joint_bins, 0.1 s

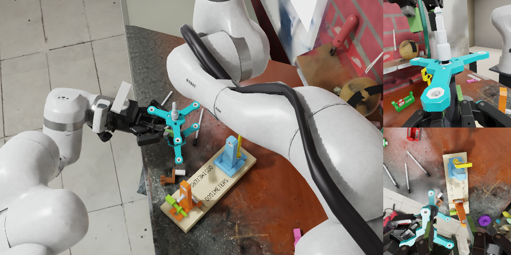R joints 26 4 -17 -107 2 110 68, 566 -128 327, -2 2 -100, -85 -52 0, 57. L joints 16 59 -26 -74 -54 79 129, 581 -45 219, -50 -87 0, -87 50 0, 22. Camera 2 62 1208, 50 -13 -86, -25 -97 0

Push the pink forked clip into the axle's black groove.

127 126 127 124 127 129 121 93 128 128 128 128 128 128 128 1
